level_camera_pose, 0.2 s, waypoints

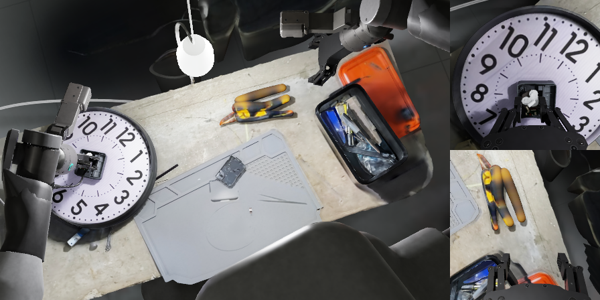R 178 1125 424, -33 94 1, 4 0 100, 65. L -286 1187 237, 4 98 17, 98 0 -22, 24. Camera 1243, 0 98 21, 100 0 0
R544781356467594501504500600065 L428797309504598517598500478024

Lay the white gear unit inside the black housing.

R544781356467594501504500600066 L428797309504598517598500479057
